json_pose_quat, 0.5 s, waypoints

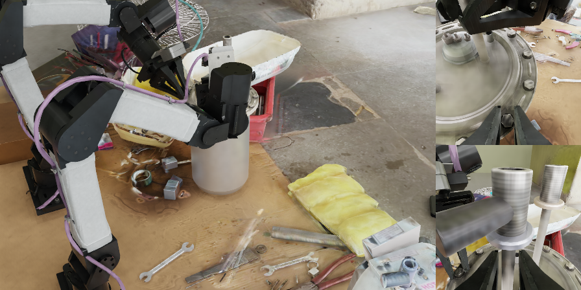R 356 31 298, 26 97 -5, 97 -25 5, 17. L 304 84 251, 32 -77 -55, -92 -38 -1, 11. Camera -86 -905 859, 35 74 -58, 90 -44 0
{"right": {"position": [0.356, 0.031, 0.298], "rotation": [0.408, -0.563, -0.455, -0.556], "gripper": 0.017}, "left": {"position": [0.304, 0.084, 0.251], "rotation": [0.261, 0.732, -0.491, 0.394], "gripper": 0.011}}

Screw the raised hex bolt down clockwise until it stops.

{"right": {"position": [0.355, 0.033, 0.298], "rotation": [0.411, -0.561, -0.459, -0.553], "gripper": 0.000}, "left": {"position": [0.308, 0.083, 0.263], "rotation": [0.307, 0.670, -0.554, 0.387], "gripper": 0.026}}
